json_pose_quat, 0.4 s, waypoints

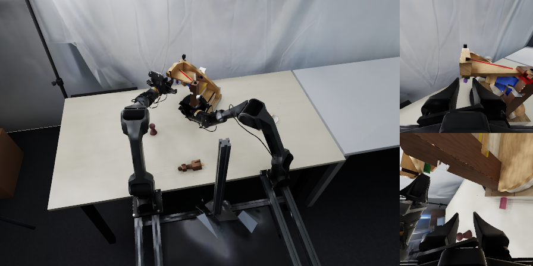R 417 67 117, 78 45 -42, -14 -54 -83, 30. L 548 118 209, 78 -59 -22, -61 -80 1, 25. Camera -560 166 1146, 62 -12 -78, -18 -98 0
{"right": {"position": [0.417, 0.067, 0.117], "rotation": [0.400, -0.802, 0.264, -0.357], "gripper": 0.030}, "left": {"position": [0.548, 0.118, 0.209], "rotation": [0.202, 0.740, -0.248, 0.592], "gripper": 0.025}}

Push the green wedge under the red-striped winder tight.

{"right": {"rotation": [0.400, -0.802, 0.265, -0.357]}, "left": {"position": [0.556, 0.109, 0.206], "rotation": [0.200, 0.743, -0.250, 0.588]}}
